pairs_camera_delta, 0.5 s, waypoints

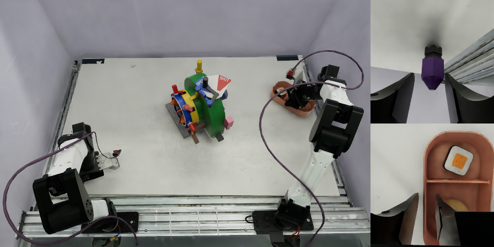R 442 -97 1111, -49 -6 87, 67 -66 34, 25. L -398 197 963, -24 56 79, 38 81 -46, 45. Camera 971, -2 -51 -86

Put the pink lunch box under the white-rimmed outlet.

R: position x=+0 y=+9 z=+14 rotation rx=-0.7 ry=+0.2 rz=+0.1 grip=-1 | L: position x=+3 y=+13 z=+9 rotation rx=-0.2 ry=+1.1 rz=-0.4 grip=+1
